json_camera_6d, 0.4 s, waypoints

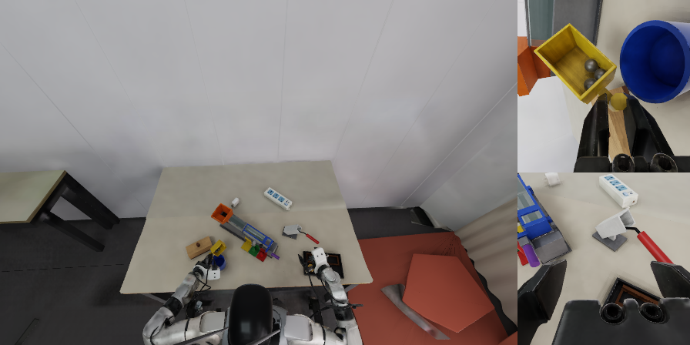R 222 366 942, -34 -30 89, 92 -32 24, 80. L -228 408 998, 26 -27 93, -10 95 30, 13. Camera 1093, -3 -65 -76
{"right": {"position": [0.222, 0.366, 0.942], "rotation": [-0.209, -0.898, -0.386, 0.916, -0.318, 0.244], "gripper": 0.080}, "left": {"position": [-0.228, 0.408, 0.998], "rotation": [0.960, 0.168, -0.224, -0.096, 0.949, 0.302], "gripper": 0.013}}

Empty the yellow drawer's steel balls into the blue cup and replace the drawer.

{"right": {"position": [0.222, 0.366, 0.942], "rotation": [-0.208, -0.898, -0.386, 0.916, -0.317, 0.244], "gripper": 0.080}, "left": {"position": [-0.235, 0.413, 0.995], "rotation": [0.961, 0.179, -0.212, -0.107, 0.944, 0.313], "gripper": 0.000}}
